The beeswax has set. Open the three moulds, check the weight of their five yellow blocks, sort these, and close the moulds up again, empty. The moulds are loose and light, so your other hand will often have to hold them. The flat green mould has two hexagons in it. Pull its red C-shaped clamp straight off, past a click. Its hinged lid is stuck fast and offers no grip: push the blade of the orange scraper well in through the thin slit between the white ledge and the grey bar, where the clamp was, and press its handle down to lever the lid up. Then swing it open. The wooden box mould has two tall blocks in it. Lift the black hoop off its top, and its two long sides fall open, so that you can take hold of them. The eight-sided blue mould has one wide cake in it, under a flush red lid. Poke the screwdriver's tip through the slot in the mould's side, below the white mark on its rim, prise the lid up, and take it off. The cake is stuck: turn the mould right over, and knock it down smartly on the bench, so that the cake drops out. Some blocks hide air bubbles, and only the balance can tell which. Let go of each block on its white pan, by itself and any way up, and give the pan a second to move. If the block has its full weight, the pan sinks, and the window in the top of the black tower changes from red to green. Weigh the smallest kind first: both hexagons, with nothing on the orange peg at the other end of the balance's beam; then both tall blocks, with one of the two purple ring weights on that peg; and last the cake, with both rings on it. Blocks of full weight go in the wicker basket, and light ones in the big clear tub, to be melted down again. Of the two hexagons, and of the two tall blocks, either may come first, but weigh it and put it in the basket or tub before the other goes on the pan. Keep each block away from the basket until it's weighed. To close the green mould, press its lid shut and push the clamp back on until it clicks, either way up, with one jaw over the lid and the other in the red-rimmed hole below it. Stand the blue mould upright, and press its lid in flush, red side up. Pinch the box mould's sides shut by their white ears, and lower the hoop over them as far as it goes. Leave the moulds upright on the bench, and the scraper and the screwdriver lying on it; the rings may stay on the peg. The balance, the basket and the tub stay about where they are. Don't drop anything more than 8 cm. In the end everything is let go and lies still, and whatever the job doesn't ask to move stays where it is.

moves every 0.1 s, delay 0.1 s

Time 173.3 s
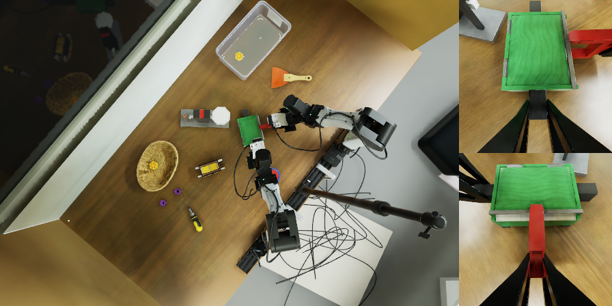C587 R551846294439577484475500597015 L530850269485579560597501524022

R481501496 L518523480491508495490
R481501496499499500490 L518523480491507495490
R481500496 L517523481491507495490
R484500497 L515518485493507496490
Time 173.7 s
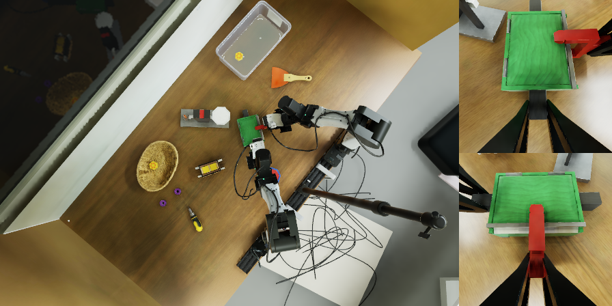C587 R546846293439578483474501597015 L530850269484579559597501525022

R488500497 L515516488495508497490
R491501497 L516515489495508497490
R491501497 L515513491496508498490
R491501498 L514511493497508498490
